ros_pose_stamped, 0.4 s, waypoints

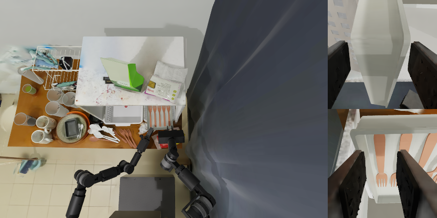R 599 -202 212, 58 3 -82, -5 100 1, 22. L 594 -76 160, 88 -47 1, -1 0 100, 45. Camera 414 -162 1458, 25 0 -97, 0 -100 0
right_pose: {position: {x: 0.5986, y: -0.2019, z: 0.2122}, orientation: {x: -0.022, y: 0.953, z: 0.011, w: 0.302}}
right_gripper: {position: 0.0223}
left_pose: {position: {x: 0.5935, y: -0.0763, z: 0.1599}, orientation: {x: 0.601, y: 0.362, z: 0.369, w: 0.609}}
left_gripper: {position: 0.0448}

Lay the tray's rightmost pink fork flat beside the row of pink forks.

right_pose: {position: {x: 0.5986, y: -0.2019, z: 0.2121}, orientation: {x: -0.022, y: 0.953, z: 0.011, w: 0.302}}
left_pose: {position: {x: 0.5933, y: -0.0778, z: 0.1589}, orientation: {x: 0.602, y: 0.362, z: 0.369, w: 0.609}}
left_gripper: {position: 0.0000}
